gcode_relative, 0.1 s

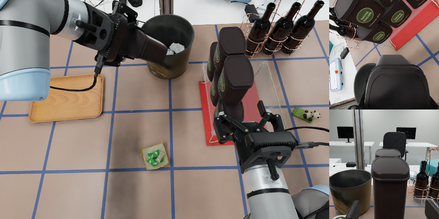R 418 -177 325, 98 1 -19, 2 -100 1, 88. L 573 86 380, 37 -51 -78, -68 43 -60, 71. Camera 183 1 804, 42 3 -91, -1 -100 -4

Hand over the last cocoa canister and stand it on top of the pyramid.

T2 G91 G1 X-7.1 Y-8.5 Z6.0 A0.1 B-1.8 C-2.6 S31.2
